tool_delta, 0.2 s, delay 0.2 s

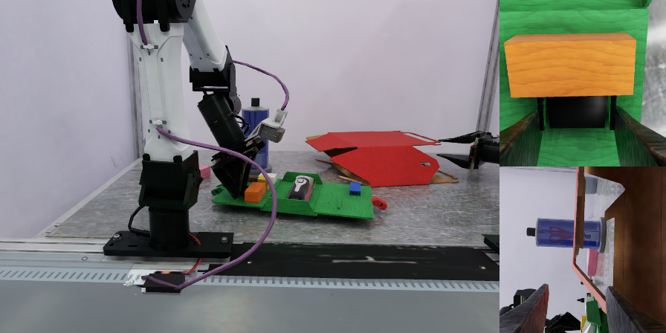R 525 218 995, -70 0 72, 0 100 1, 36. L -18 256 754, 48 86 -15, -28 -1 -96, 43. Camera 300, 0 26 96, 100 0 0

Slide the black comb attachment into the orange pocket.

R500500500 L503498498503500501457
